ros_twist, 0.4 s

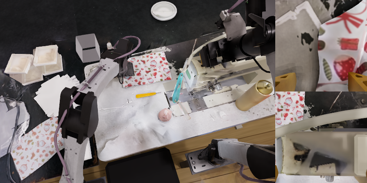R 278 -315 301, 47 0 -88, 1 -100 0, 94. L 472 -1 17, 37 -2 -93, -9 -100 -2, 54. Camera 5 -2 780, 41 -5 -91, -25 -97 -5

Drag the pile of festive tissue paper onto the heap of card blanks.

right_twist: {linear: {x: 0.000, y: 0.000, z: 0.000}, angular: {x: 0.00, y: 0.00, z: 0.00}}
right_gripper: {position: 0.094}
left_twist: {linear: {x: 0.001, y: -0.001, z: 0.000}, angular: {x: 0.01, y: -0.01, z: 0.01}}
left_gripper: {position: 0.037}
